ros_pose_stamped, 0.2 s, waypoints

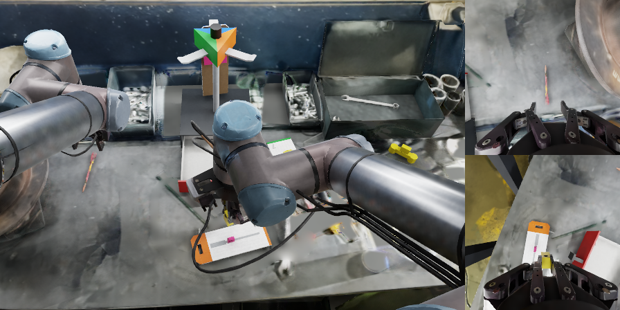R 408 -30 79, 0 0 -100, 91 41 0, 19. L 617 325 56, 0 0 -100, 9 100 0, 60. Camera 5 3 847, 59 -4 -81, -3 -100 3
right_pose: {position: {x: 0.4084, y: -0.0295, z: 0.0794}, orientation: {x: -0.543, y: -0.840, z: 0.000, w: 0.002}}
right_gripper: {position: 0.0188}
left_pose: {position: {x: 0.6174, y: 0.3245, z: 0.0557}, orientation: {x: 0.044, y: 0.999, z: 0.002, w: 0.001}}
left_gripper: {position: 0.0596}

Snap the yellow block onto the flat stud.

right_pose: {position: {x: 0.3744, y: -0.0306, z: 0.0714}, orientation: {x: -0.609, y: -0.793, z: 0.000, w: 0.002}}
right_gripper: {position: 0.0000}
left_pose: {position: {x: 0.6177, y: 0.3247, z: 0.0557}, orientation: {x: 0.039, y: 0.999, z: 0.001, w: -0.002}}
left_gripper: {position: 0.0597}
